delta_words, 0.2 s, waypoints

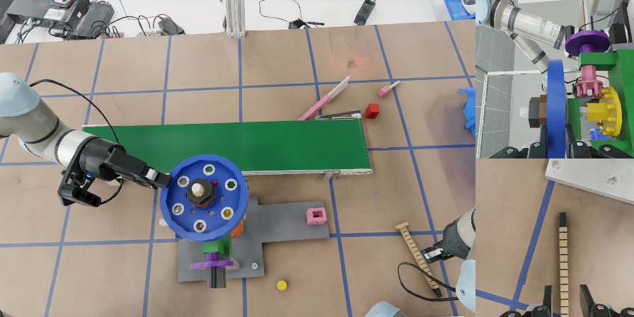R 403 725 80, 5 99 -10, -94 1 -33, 30. L -150 508 181, 92 -10 -38, 11 99 1, 19. Camera 807, -4 91 41, 100 5 0

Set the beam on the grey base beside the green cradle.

R right 1 down 9 near 5 open 1 L right 0 close 19
